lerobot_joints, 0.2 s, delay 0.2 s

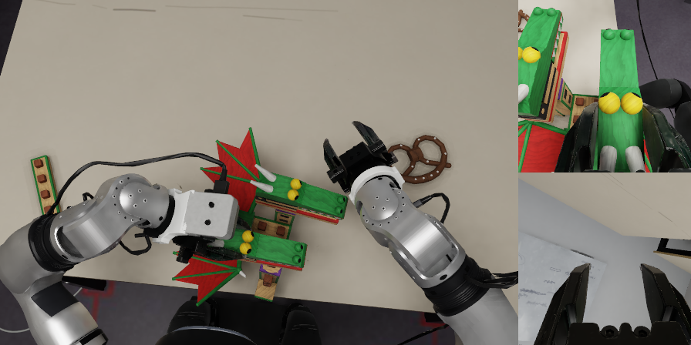R joints -111 -79 68 -10 -78 -57 15, 362 -121 281, 78 29 -55, -53 77 -35, 40. L joints -97 62 -37 -17 -71 70 -57, 207 3 265, -8 -75 -66, -99 10 1, 32. Camera 99 -30 919, 30 3 -95, 9 -100 0
{"right_j1.pos": -111.4, "right_j2.pos": -78.8, "right_j3.pos": 68.1, "right_j4.pos": -10.0, "right_j5.pos": -78.3, "right_j6.pos": -57.3, "right_j7.pos": 14.9, "right_grip.pos": 49, "left_j1.pos": -97.3, "left_j2.pos": 61.9, "left_j3.pos": -37.0, "left_j4.pos": -16.9, "left_j5.pos": -70.9, "left_j6.pos": 70.4, "left_j7.pos": -56.8, "left_grip.pos": 39}

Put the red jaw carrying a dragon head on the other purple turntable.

{"right_j1.pos": -111.4, "right_j2.pos": -78.8, "right_j3.pos": 68.1, "right_j4.pos": -10.0, "right_j5.pos": -78.3, "right_j6.pos": -57.3, "right_j7.pos": 14.9, "right_grip.pos": 48, "left_j1.pos": -106.8, "left_j2.pos": 47.0, "left_j3.pos": -41.0, "left_j4.pos": -10.6, "left_j5.pos": -72.0, "left_j6.pos": 76.7, "left_j7.pos": -51.9, "left_grip.pos": 0}
